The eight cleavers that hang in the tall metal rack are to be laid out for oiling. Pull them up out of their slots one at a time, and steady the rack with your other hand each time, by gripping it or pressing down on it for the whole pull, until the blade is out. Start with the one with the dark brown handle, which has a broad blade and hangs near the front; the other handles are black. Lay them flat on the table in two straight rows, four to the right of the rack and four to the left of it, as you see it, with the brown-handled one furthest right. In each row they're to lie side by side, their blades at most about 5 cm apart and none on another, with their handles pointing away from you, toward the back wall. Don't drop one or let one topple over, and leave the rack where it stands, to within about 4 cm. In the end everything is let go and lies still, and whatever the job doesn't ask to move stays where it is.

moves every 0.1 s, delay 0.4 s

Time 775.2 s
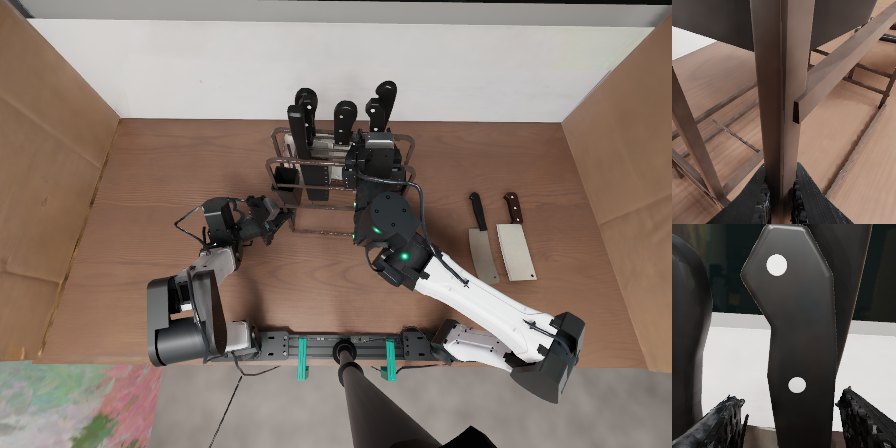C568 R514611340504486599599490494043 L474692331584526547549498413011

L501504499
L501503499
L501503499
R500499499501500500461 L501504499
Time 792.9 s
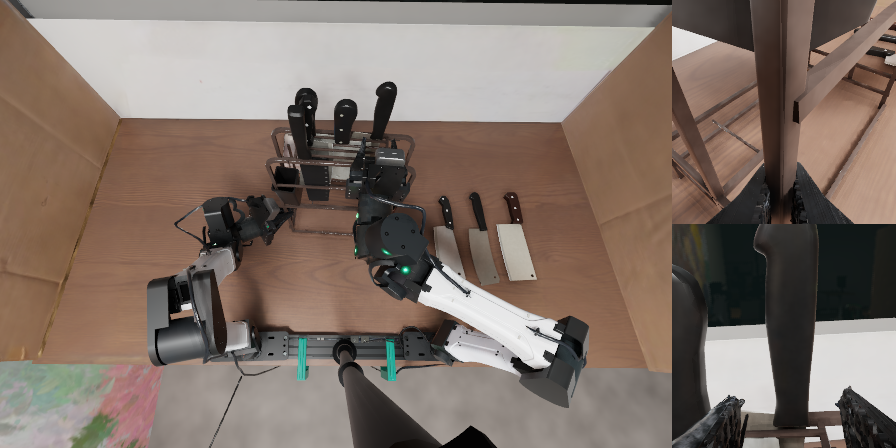C568 R516609334507481598600501493043 L474692331585526547549498413011

L500503499
L500503499
L500503499
L500503499
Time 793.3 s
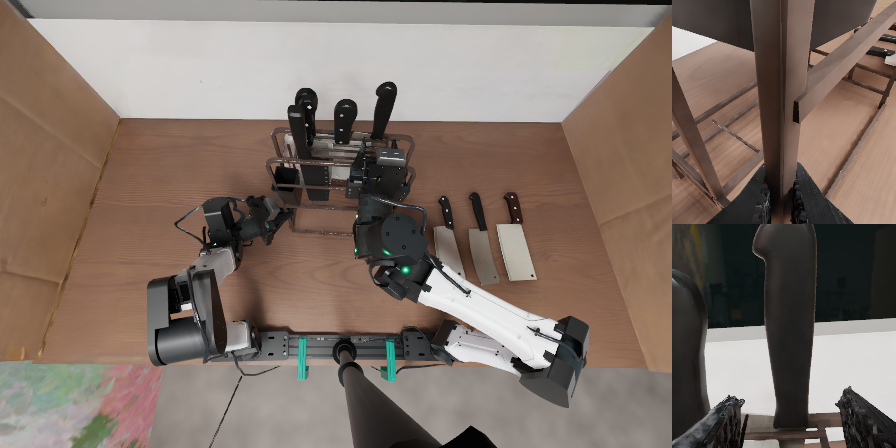C568 R516608334507481598600501493043 L474692331585526547549498413011

L500503499
R501499510502500501500 L500503499
R501499521503500501500 L500503499
R500502528 L500503499
R497507532 L500503499
R495508526 L500503499
R495507519 L500504499
R496508515 L500503499
R497509515 L500503499
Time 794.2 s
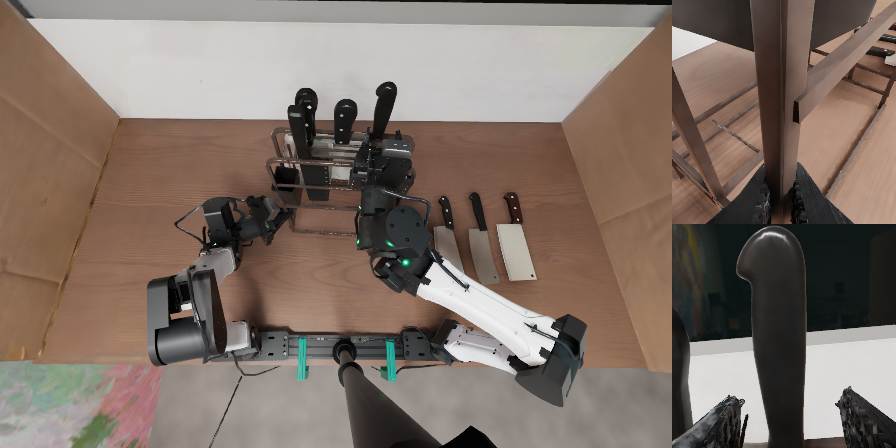C568 R518606338508478597600504492043 L474692331585526547549498413011

R497510514498499498496 L500503499
R497511512 L500503499
R497511510 L500503499
R497511510 L500503499
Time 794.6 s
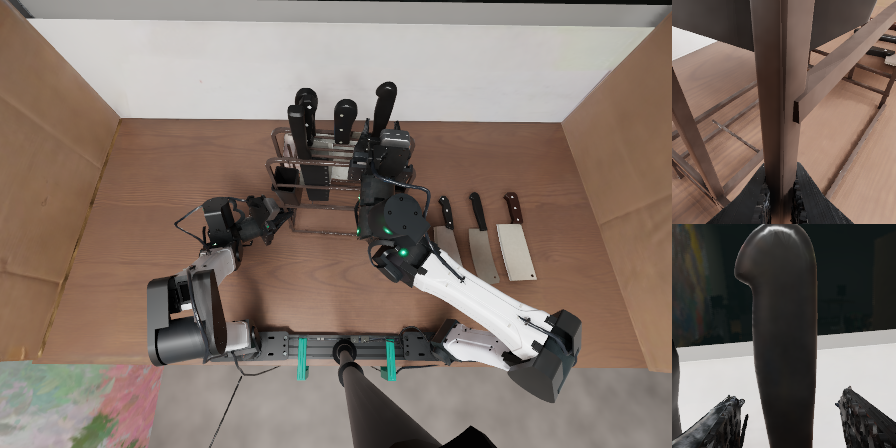C568 R517605342507477597600504493043 L474692331585526547549498413011

R498511510 L500503499
R498511510 L500503499
R498509508 L500503499
R498505504 L500503499
